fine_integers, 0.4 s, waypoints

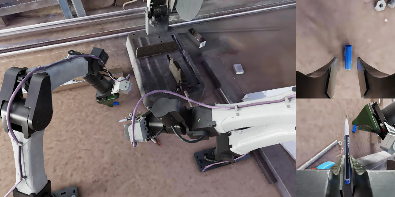R 180 -43 114, 50 70 -52, 71 1 70, 9. L 337 41 20, -18 -46 -87, -93 36 1, 36. Camera -125 5 717, 52 -14 -84, -26 -97 0
17988,-4331,11421,15814,22309,15462,878,33700,4095,1978,15228,-22125,3938,3578

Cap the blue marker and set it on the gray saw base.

18051,-4274,11523,15860,22328,15475,0,33594,4050,1896,15188,-22035,3702,3118
